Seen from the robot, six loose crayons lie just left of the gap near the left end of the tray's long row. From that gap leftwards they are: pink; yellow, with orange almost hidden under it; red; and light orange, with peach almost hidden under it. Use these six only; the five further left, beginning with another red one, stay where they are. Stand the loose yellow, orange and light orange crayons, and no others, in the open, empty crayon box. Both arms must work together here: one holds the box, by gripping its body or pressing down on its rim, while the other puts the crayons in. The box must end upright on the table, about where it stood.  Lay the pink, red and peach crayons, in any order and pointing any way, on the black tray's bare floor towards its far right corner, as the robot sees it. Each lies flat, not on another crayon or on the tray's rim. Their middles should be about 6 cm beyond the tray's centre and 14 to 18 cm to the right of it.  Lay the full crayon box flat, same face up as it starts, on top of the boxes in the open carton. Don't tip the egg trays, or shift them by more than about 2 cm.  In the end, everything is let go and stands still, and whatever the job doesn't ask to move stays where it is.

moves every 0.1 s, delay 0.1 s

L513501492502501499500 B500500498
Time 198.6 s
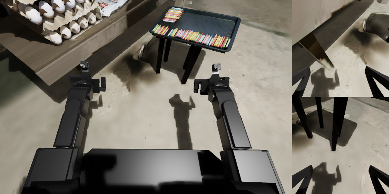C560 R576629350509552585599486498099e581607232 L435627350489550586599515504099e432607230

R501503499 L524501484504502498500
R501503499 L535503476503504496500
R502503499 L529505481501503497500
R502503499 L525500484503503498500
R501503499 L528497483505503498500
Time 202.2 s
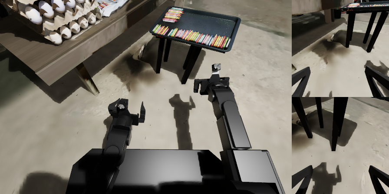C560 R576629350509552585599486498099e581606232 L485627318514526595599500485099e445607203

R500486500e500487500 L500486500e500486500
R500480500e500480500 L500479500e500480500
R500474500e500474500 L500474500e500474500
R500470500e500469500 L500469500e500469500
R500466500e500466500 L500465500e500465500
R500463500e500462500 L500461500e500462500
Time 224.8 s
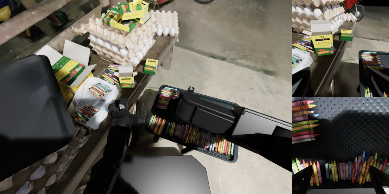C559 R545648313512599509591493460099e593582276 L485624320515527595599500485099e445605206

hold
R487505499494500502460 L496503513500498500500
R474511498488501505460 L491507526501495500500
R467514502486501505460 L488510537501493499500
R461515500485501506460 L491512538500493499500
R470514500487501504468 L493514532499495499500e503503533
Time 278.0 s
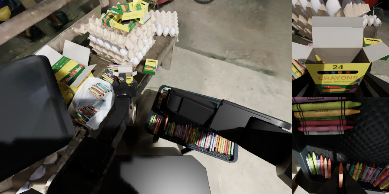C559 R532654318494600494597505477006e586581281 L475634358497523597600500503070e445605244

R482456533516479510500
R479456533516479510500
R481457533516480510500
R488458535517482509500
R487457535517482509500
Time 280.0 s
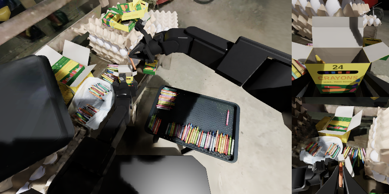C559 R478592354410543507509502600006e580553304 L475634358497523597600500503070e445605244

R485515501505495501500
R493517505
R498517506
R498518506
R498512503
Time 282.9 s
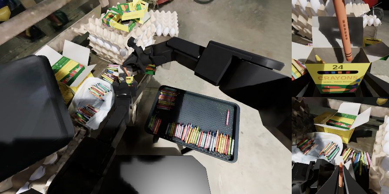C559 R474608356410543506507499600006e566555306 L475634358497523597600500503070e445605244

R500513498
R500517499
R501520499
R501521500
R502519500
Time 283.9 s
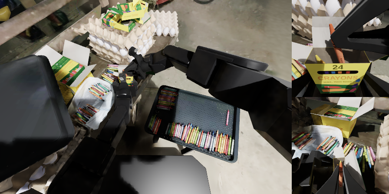C559 R474618357410543506507499600006e559556306 L475634358497523597600500503070e445605244

R500502498
R500502499
hold
hold
hold
R500500499500499500514
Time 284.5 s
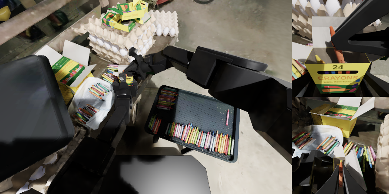C559 R474619356410543506506500600008e559556306 L475634358497523597600500503070e445605244

R500500499500499500510
R500499501500500500506
R500498501
R500498501
R500497501
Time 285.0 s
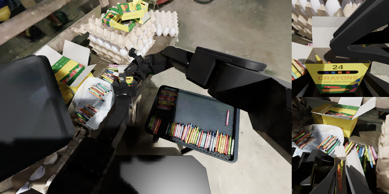C559 R474619356410543506506500600016e561557306 L475634358497523597600500503070e445605244

R511492501499501500500
R521486501499502500500
R533479497494508500500
R544482495488515498500
R543485484486515499500
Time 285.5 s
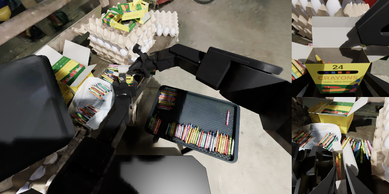C559 R486616357414550512520510598016e573559302 L475634358497523597600500503070e445605244

R536486479485515499500
R527491476485515499500
R525498474486516498500
R521510470485516498500
R519515468485516498500
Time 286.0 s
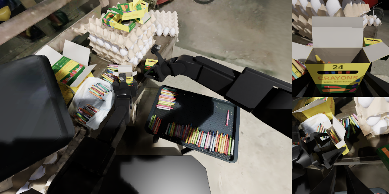C559 R502619348425562523552533579016e594568289 L475634358497523597600500503070e445605244

R519517469484516498500
R519515470484516498500
R521516473485517497500
R521516472485518497500
R520518471484517497500
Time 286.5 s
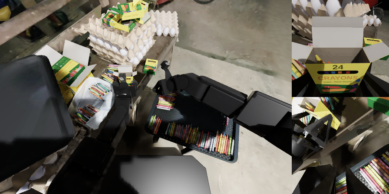C559 R513632336440576526577546543016e600576277 L475634358497523597600500503070e445605244

R520518472484517497500
R521518475484518497500
R522517474484518497500
R523519474484518496500
R521519474485518497500
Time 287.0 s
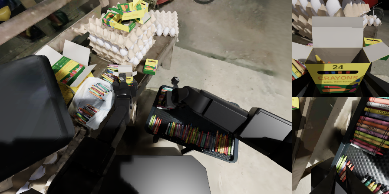C559 R524645322455588518589545500016e601583268 L475634358497523597600500503070e445605244

R517519475485517497500
R513519475485516497500
R498518478489512499500
R483517478493508501500
R472519476495505501500
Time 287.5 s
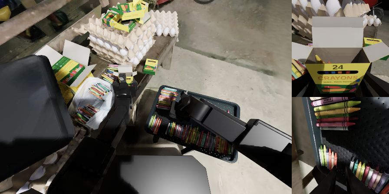C559 R528656311464593509588537470016e598588261 L475634358497523597600500503070e445605244

R468519478498502501500
R474517484
R484517489
R497512494
R501506495
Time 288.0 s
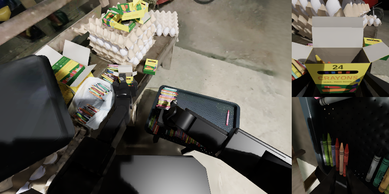C559 R518663305463593508586537467016e590595257 L475634358497523597600500503070e445605244

R501501498
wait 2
R501505498
R500509497
R501509496
R500507497
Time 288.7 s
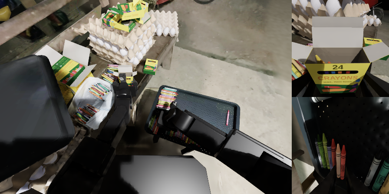C559 R518666304464593509587537467016e589595257 L475634358497523597600500503070e445605244

R500506499
R500505499
R500504499
R501503499
R501502499
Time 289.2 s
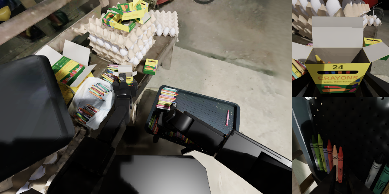C559 R518667304463593509587537467016e589595256 L475634358497523597600500503070e445605244

R503502498
R504503497
R504503497499500499495
R505504497499500499495
R505504498499500499494
R506504497499501499495
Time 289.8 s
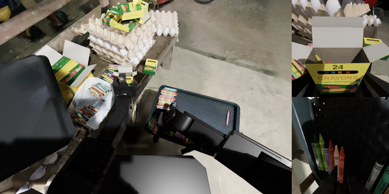C559 R518667304463592509587538468010e589595256 L475634358497523597600500503070e445605244

R506504498499501499495
R506504497499501499495
R506505497499501499495
R506504497499501499495
R507505497499501498506
R507505497
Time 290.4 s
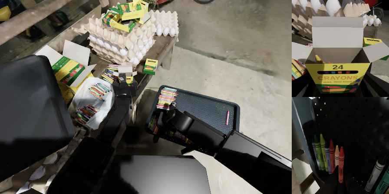C559 R517667304462592509586538468008e589595256 L475634358497523597600500503070e445605244

R506504497
R506504497
R507502499
R508501500
R509497505500501498500
R510493509502502498500
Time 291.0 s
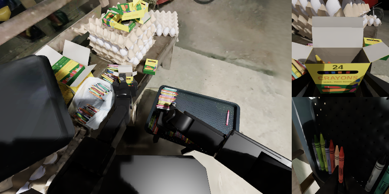C559 R518667304463593509587537467008e589595257 L475634358497523597600500503070e445605244

R510486515504502499500
R511480518504501500500
R527470524501500499500
R544463529498500497500
R557468528499501495500
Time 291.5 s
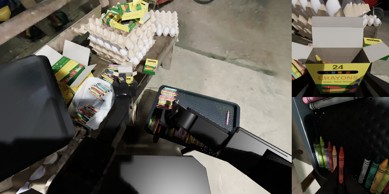C559 R527660309466594506588533466008e594591259 L475634358497523597600500503070e445605244

R558477518499501494500
R557485508498500494500
R558487507498500494500
R559485509499501494500
R559486509499501494500
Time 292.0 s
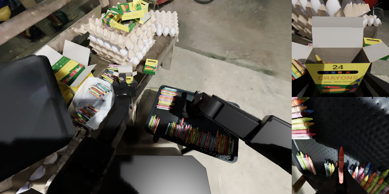C559 R557654314478598502591521464008e611578261 L475634358497523597600500503070e445605244

R559487507498501493500
R561488508498501492500
R563489508498501492500
R567490507497502492500
R564493507498502492500
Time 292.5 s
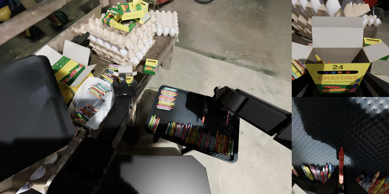C559 R580650315486599497593512464007e621569261 L475634358497523597600500503070e445605244

R559495507499502493500
R548501503499502496500
R543504502500502497500
R533506501500502498500
R526506500500503498500
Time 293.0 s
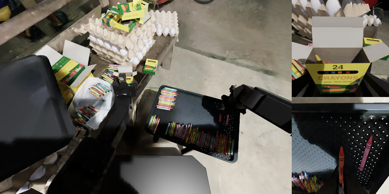C559 R600652317492600496593506465007e626563259 L475634358497523597600500503070e445605244

R517506500
R511507498
R507508497
R507508497
R504505499
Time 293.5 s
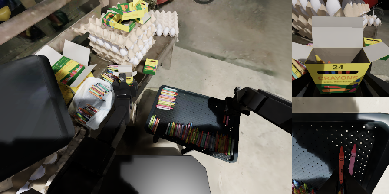C559 R605656317494600497593504463007e626563259 L475634358497523597600500503070e445605244

R500502500
R497500500
R498499500
R498499500
hold
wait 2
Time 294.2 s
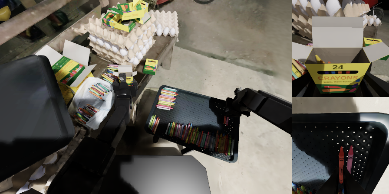C559 R605656316494600496593504462007e626563259 L475634358497523597600500503070e445605244

R499499501500500500514
R499499501500500500506
hold
hold
hold
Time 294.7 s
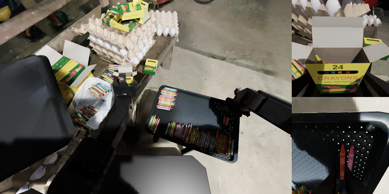C559 R605656316494600496593504462014e626563259 L475634358497523597600500503070e445605244

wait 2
R494487500
R489475499501500501500
R468478500503497504500
R458487499504498505500
R446497496503498507500
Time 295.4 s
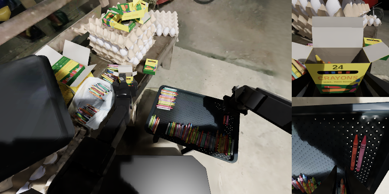C559 R596650317492600498592507461014e625565259 L475634358497523597600500503070e445605244

R436503493502498508500
R430504495503497509500
R433502495503497509500
R439501495503498508500
R439501495503498508500
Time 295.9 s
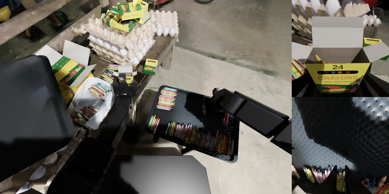C559 R567653315481598503591519463014e616574260 L475634358497523597600500503070e445605244

R437501494502498508500
R437502494502499508500
R439502495503499507500
R441503493503499507500
R447507489502498505500
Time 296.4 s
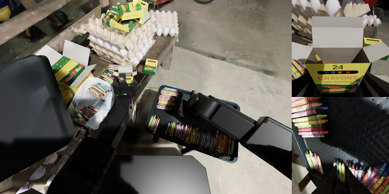C559 R534655313467594507588533466014e601587261 L475634358497523597600500503070e445605244

R452511486501499503500
R461517482
R466521478
R480525479
R487523484
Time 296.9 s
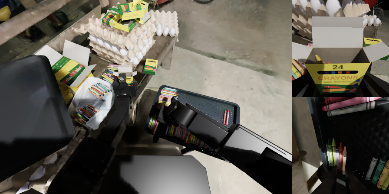C559 R516660307463593509586537466014e589594259 L475634358497523597600500503070e445605244

R499515492
R503508496
R504505497
R504504498
R504504498
R504504497
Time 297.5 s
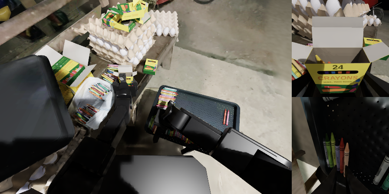C559 R515663306465593508587536466014e586596258 L475634358497523597600500503070e445605244

R503503497
R503502498
R502502499
R502501500
hold
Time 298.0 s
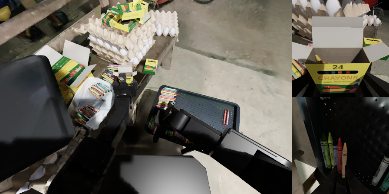C559 R515664305465593508587535466014e586596258 L475634358497523597600500503070e445605244

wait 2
R500502500
R501505500
R502507500
R501507500
R500505500
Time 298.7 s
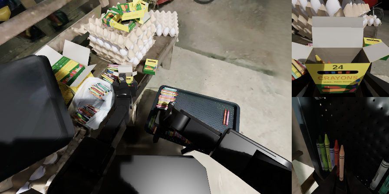C559 R516667305466594508587535466014e586596258 L475634358497523597600500503070e445605244

R498503500
R498502500
R499501499
R501501498
R501501498
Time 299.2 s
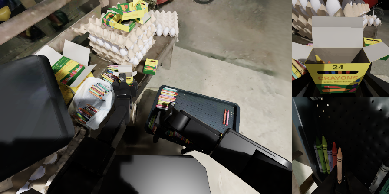C559 R516667305465593508587535467014e586596258 L475634358497523597600500503070e445605244

R502502498500500500495
R502503498500500500495
R502503497499501500495
R502503497499501500495
R503503497499501500495
R503503496499501499495
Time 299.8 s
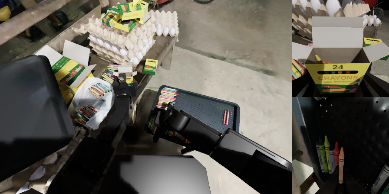C559 R516667306464593509587537468007e586596257 L475634358497523597600500503070e445605244

R502503496499501499506
R502503497
R503503497
R503503497
R503503497
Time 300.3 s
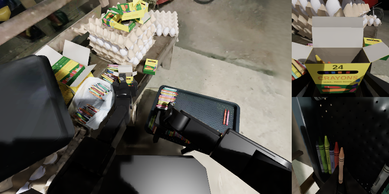C559 R516667306464593509587536468007e586596257 L475634358497523597600500503070e445605244

R503503497
R504501499
R504499500
R505495505500501500500
R506491509502502500500
R507485514503502500500
R511480519504502499500
R527471524501501498506
R538462529497499498500
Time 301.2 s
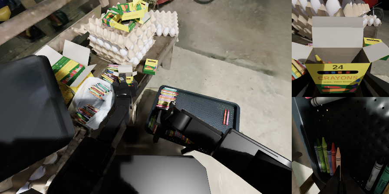C559 R520664307467594507588533466002e590593259 L475634358497523597600500503070e445605244

R551466529499500496500
R554475521500501495506
R553485506498500496500
R553487506498500495500
R555485509499500494500
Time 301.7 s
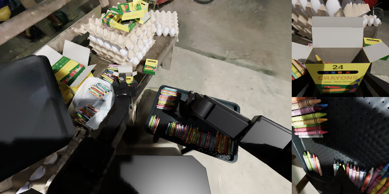C559 R551655314478598502591521464000e606581263 L475634358497523597600500503070e445605244

R553484511499500495500
R555485509498500495500
R557487509498501494500
R559488509498502493500
R560490508498502493500
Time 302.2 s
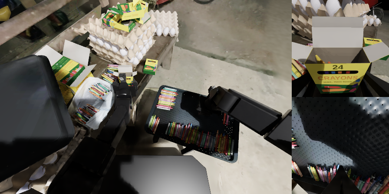C559 R574651316486599498593512464000e618571262 L475634358497523597600500503070e445605244

R556493508499502494500
R553495507499502495500
R543500505499502497500
R538504504500502498500
R527506503
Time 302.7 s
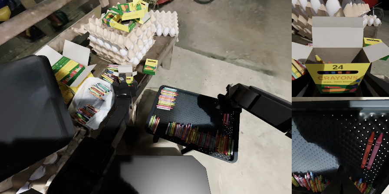C559 R596652318493600497593506465000e624564260 L475634358497523597600500503070e445605244

R520506501
R512506501
R507507500
R504508498
R502508499
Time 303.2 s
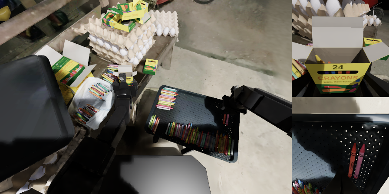C559 R602655318494600497593504464000e625564260 L475634358497523597600500503070e445605244

R500505499
R496502500
R493500501
R493500502
R493500502
R493500502
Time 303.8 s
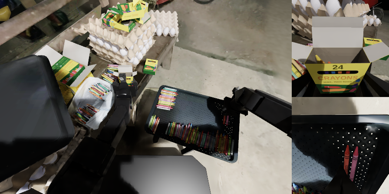C559 R603657317494600496593504463000e624564260 L475634358497523597600500503070e445605244

R495499502
R498498502
R499498502
R499498501
hold
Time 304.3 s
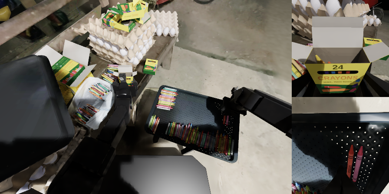C559 R602657318493600496593505463002e624565260 L475634358497523597600500503070e445605244

hold
hold
R499499501500500500514
R499499501500500500514
R499499501500500500510
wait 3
R495488499
R490476498
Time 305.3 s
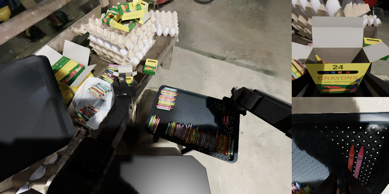C559 R600655317494600495592504461012e624565260 L475634358497523597600500503070e445605244

R470478499503498504500
R460486500504498505500
R450495497503498506500
R441503493503497507500
R432505493503497509500
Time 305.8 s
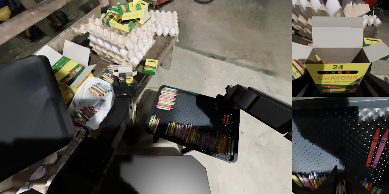C559 R583651317488599500592511462012e621568260 L475634358497523597600500503070e445605244

R435503493503498509500
R441501494503498508500
R441502494502498508500
R440502494503498508500
R439502494503498508500
